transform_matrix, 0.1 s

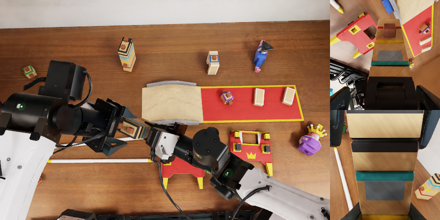R 242 69 207, 50 83 -23, 82 -38 42, 31. L 229 112 255, 9 -61 -79, 83 -39 39, 65. Camera 66 30 793, 36 -1 -93, -3 -100 0
right matrix: -0.265 0.823 0.502 0.242 0.403 -0.379 0.833 0.069 0.876 0.423 -0.231 0.207; gripper: 0.031
left matrix: 0.544 0.834 0.088 0.229 0.691 -0.387 -0.610 0.112 -0.475 0.393 -0.787 0.255; gripper: 0.065

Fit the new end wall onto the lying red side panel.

right matrix: -0.265 0.822 0.504 0.242 0.404 -0.380 0.832 0.069 0.876 0.424 -0.231 0.207; gripper: 0.000
left matrix: 0.567 0.816 0.112 0.233 0.682 -0.389 -0.619 0.127 -0.461 0.428 -0.777 0.282; gripper: 0.067
